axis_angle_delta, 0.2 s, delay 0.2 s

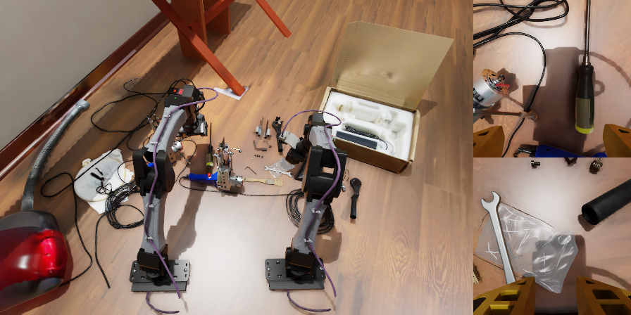R 435 -262 69, 22 35 -91, 85 -52 1, 25. L 495 137 155, 28 2 -96, 4 -100 -1, 65. Camera -180 -48 981, 56 1 -83, -1 -100 -2

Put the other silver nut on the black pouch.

right position: 0.2 7.0 1.5; rotation: -0.21 0.05 0.98 14.7; gripper: 2.5
left position: 0.0 0.0 0.0; rotation: 0.71 -0.49 -0.50 0.1; gripper: 6.5
